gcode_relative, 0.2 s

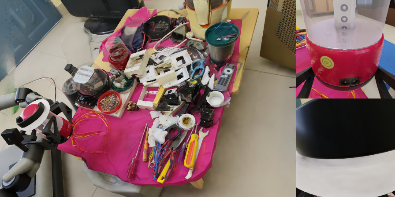R 455 -17 223, 34 94 -1, 94 -34 -2, 75. L 445 4 122, 30 -94 -18, -95 -31 3, 86. Camera 863 -485 721, -9 59 -80, 90 -30 -32

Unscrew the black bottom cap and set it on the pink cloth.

T1 G91 G1 X-0.3 Y0.5 Z0.0 A0.2 B0.3 C7.9 S34.6
T2 G91 G1 X2.2 Y1.6 Z-0.3 A0.0 B0.0 C-8.1 S45.0
